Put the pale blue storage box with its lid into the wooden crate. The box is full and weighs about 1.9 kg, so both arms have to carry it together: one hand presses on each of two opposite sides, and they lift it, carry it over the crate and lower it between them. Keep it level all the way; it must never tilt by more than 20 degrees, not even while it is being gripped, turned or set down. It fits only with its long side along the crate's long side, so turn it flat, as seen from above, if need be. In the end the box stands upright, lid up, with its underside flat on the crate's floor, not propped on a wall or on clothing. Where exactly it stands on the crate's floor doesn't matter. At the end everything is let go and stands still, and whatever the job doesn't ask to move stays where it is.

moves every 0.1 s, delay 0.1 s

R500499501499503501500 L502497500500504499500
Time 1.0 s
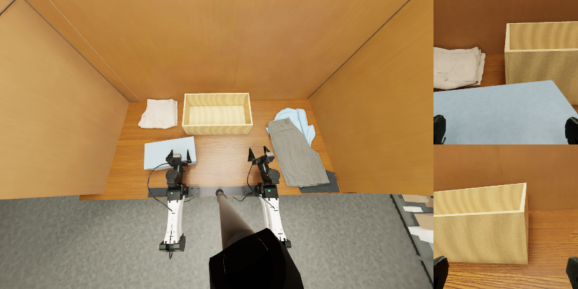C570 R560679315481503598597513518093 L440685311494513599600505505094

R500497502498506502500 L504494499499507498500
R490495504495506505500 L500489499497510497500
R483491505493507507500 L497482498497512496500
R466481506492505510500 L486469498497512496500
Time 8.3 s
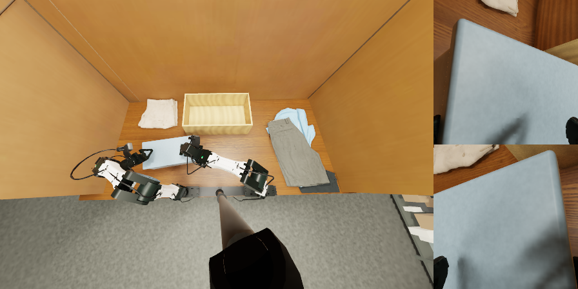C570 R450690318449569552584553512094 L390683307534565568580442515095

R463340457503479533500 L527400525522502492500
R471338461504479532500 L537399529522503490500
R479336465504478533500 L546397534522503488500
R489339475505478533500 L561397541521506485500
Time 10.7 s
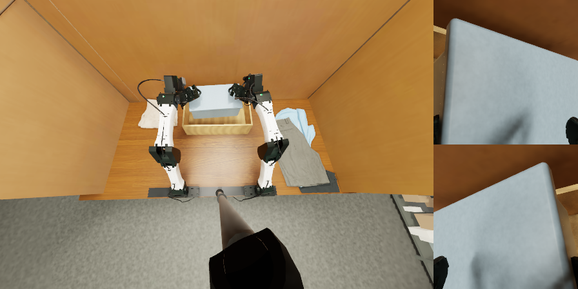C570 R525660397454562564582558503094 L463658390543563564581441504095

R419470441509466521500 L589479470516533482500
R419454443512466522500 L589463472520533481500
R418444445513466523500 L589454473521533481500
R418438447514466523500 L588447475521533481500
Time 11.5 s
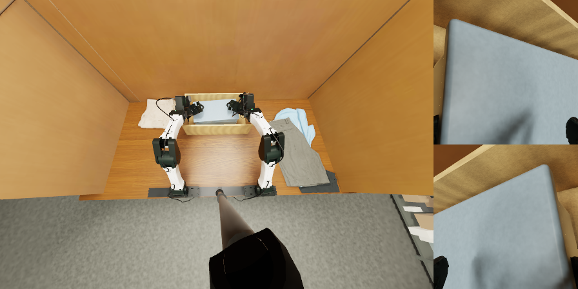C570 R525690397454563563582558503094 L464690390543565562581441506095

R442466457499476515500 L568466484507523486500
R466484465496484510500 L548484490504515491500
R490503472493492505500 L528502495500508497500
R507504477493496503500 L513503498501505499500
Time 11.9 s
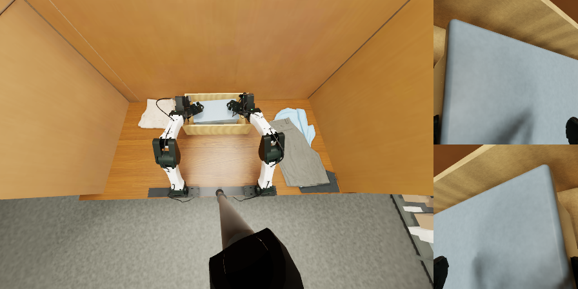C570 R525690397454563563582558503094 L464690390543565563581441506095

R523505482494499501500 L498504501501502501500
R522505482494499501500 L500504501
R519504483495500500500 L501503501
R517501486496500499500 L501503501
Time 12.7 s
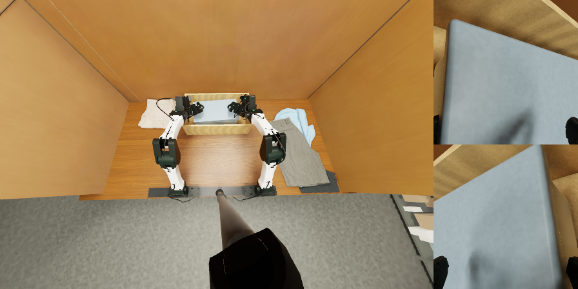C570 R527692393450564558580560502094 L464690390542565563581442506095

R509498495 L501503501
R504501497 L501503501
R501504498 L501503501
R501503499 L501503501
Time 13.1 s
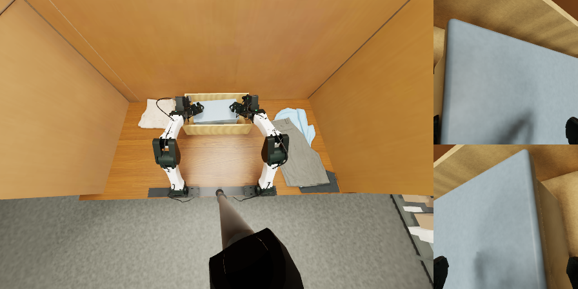C570 R530690392451565559581559502094 L464690390543565563581442504095

R501502499 L501502501
R501502500 L501502501
L501502501
L501503501
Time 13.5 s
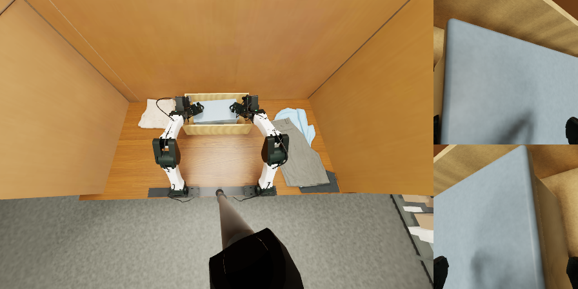C570 R530691392451565558581559501094 L464690390543565562581442504095

L501502501
R498498500500501496500 L497500501500500504500
R496495500501501492500 L493497501499500508500
R497478502502501489500 L493481500500500511500
R496458505505500488500 L493465502501498512500
R495437503508500492500 L491444500505497511500
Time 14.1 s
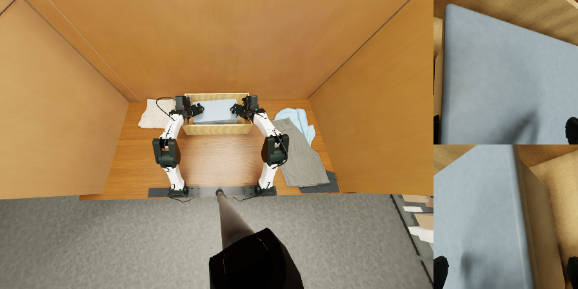C570 R531692389456572554584554497094 L464690387543570557583445504095

R497429496509500495500 L490429497508497508500
R499433486508500497500 L490422489510497506500
R499438481508500498500 L491416482512498505500
R497455481506500498500 L490425480512497505500
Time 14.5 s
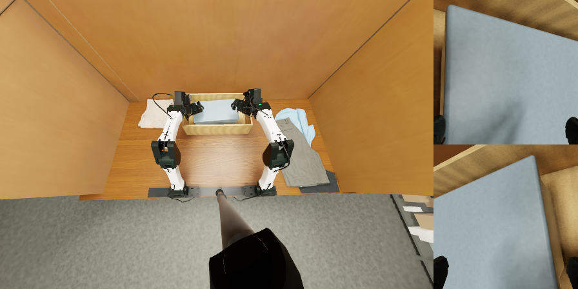C570 R532675385459573555587550499094 L465682383541574553586449506095

R496468485505500498500 L486440483511496505500
R495485491503500498500 L484461490508495506500
R495497496 L484476494505494506500
R496504498 L484485496503494506500
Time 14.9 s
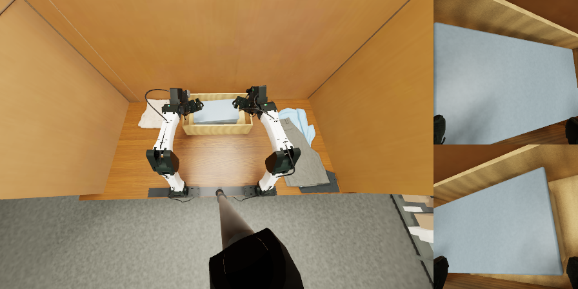C570 R532663380459569559586550502094 L466668379542569558585447501095

R495504499 L484486496503494506500
R495503500 L484486496503494506500
R495503500 L484486496503494506500
R496502500 L484486498503494506500
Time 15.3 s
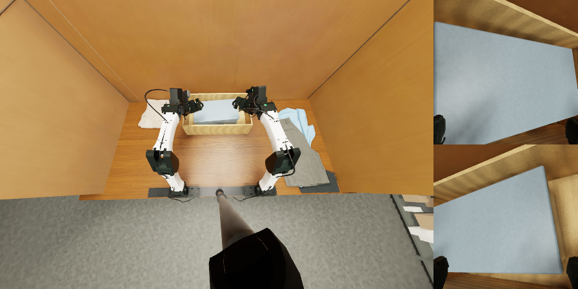C570 R532664380459570559587550502094 L465667378542570558585448501095

R498502500 L486490499503495505500
R500502501 L490496501501496504500
L494500502500498503500
L497502502
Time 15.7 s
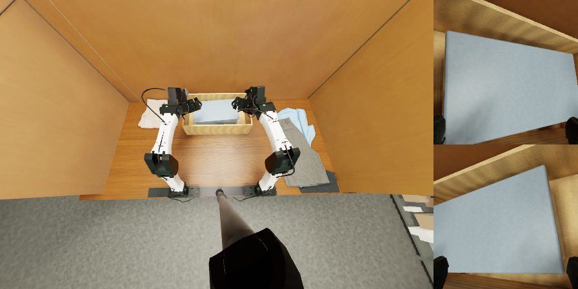C570 R531664380460570559587549501094 L463664377537570561587451503095

L499500502
L500500502
L501500502
L501499502
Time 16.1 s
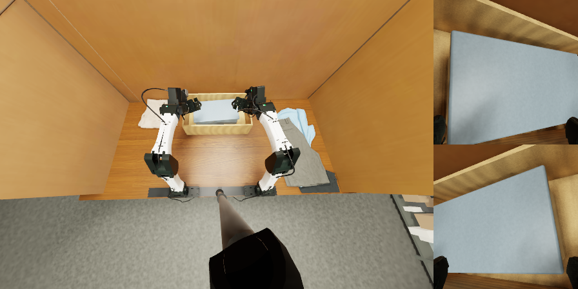C570 R531664380460570559587548501094 L462664377535570562588453503095

hold
L501499502
hold
L501502501
L501503501
L500503501
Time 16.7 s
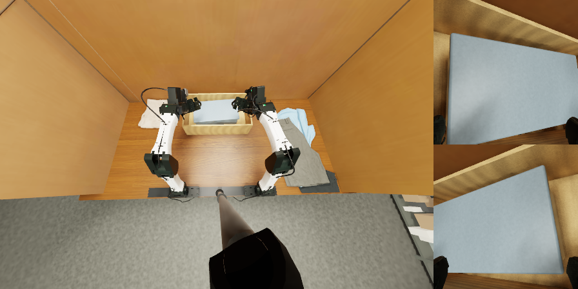C570 R531664380460570559587548501094 L462663378535570562588453503095

L500503501
L501503501
L501503501
L501503500
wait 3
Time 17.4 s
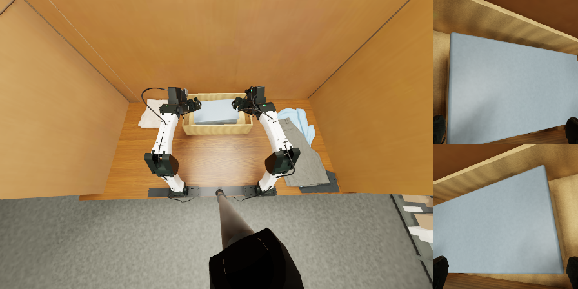C570 R531664380460570559587548501094 L462664378536570562588453503095

hold
hold
hold
hold
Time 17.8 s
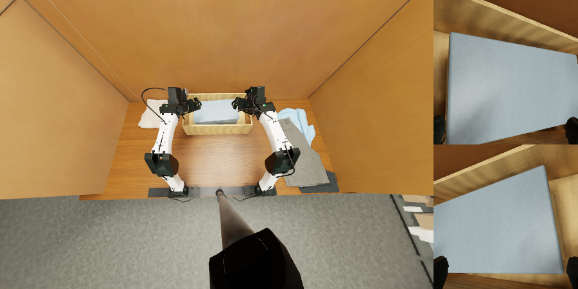C570 R531664380460570559587548501094 L462664378536570562588452503095

done
